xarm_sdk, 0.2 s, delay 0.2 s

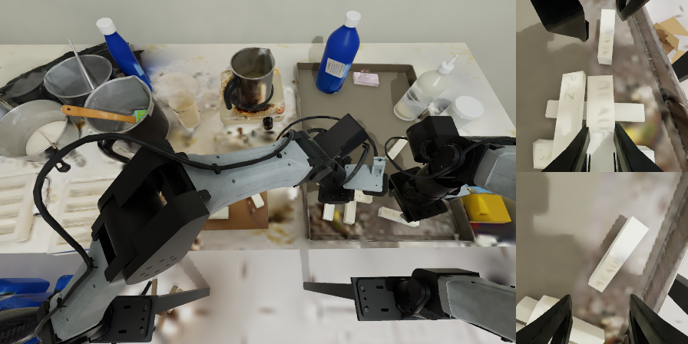R 192 -351 78, 1 -16 -99, -98 -20 3, 49. L 225 -237 82, -14 -65 -75, -96 27 -5, 21. Camera 53 -4 599, 42 -3 -91, -6 -100 0
right.set_servo_cartesian([191.9, -350.5, 78.3, 178.5, -9.3, -78.0])
right.set_gripper_position(423)
left.set_servo_cartesian([224.8, -236.9, 81.9, -176.5, -41.3, -107.8])
left.set_gripper_position(182)

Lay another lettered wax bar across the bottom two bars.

right.set_servo_cartesian([182.1, -376.5, 73.5, 179.9, -11.8, -111.9])
right.set_gripper_position(431)
left.set_servo_cartesian([216.3, -228.9, 60.0, -179.8, -40.4, -108.8])
left.set_gripper_position(0)
